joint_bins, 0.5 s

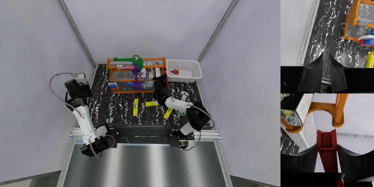R joints 41 90 50 34 52 -90, 401 -157 264, 98 -18 -7, 9 8 99, 49. L joints 28 55 70 -51 12 9, 246 402 297, 80 19 -57, 23 -97 0, 14. Camera -152 17 975, 49 2 -87, 3 -100 -1

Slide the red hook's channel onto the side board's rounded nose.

122 135 135 128 124 129 19 128 128 128 128 128 128 42
